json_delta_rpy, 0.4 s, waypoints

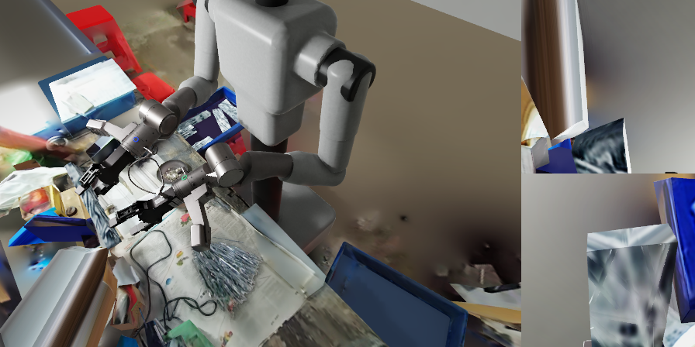R 531 -68 297, 95 19 -25, -23 -11 -97, 37. L 500 81 303, 93 -24 -29, 30 0 95, 63. Camera 468 500 892, -40 -45 -80, -75 66 0

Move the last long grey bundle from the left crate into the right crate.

{"right": {"position": {"x": -30.8, "y": -65.9, "z": 10.0}, "rotation": {"roll": -30.9, "pitch": -14.8, "yaw": 2.8}, "grip": 0.00}, "left": {"position": {"x": -13.9, "y": 98.3, "z": -10.0}, "rotation": {"roll": 3.6, "pitch": 0.0, "yaw": 2.6}, "grip": 0.99}}
